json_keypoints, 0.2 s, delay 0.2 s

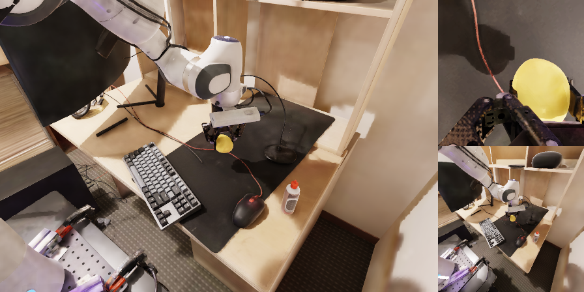R 597 -112 95, -2 0 -100, -76 65 2, 55. Camera 89 -464 619, 61 45 -65, 58 -81 -1
{"arm": {"points": [599.8, -112.2, 215.0, 625.8, -136.1, 94.3, 568.4, -87.1, 95.8]}}

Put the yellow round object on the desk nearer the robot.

{"arm": {"points": [562.1, -158.4, 219.0, 573.2, -172.0, 99.0, 549.2, -145.4, 99.1]}}
